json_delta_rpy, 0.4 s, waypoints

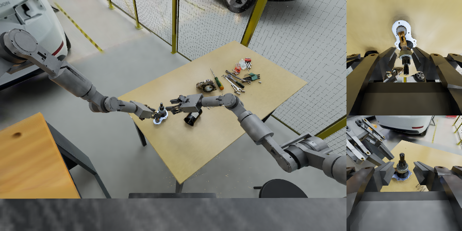R 684 12 135, 38 72 -58, 89 -46 1, 42. L 661 94 92, 45 -40 -80, 66 75 -1, 34. Base. Camera 108 -1 869, 57 0 -82, 0 -100 0

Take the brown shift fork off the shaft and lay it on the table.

{"right": {"position": {"x": 3.2, "y": 21.4, "z": 0.9}, "rotation": {"roll": 0.7, "pitch": 0.6, "yaw": -1.1}, "grip": 0.60}, "left": {"position": {"x": -18.5, "y": -0.3, "z": -7.4}, "rotation": {"roll": 1.5, "pitch": 0.7, "yaw": 13.9}, "grip": 0.49}}
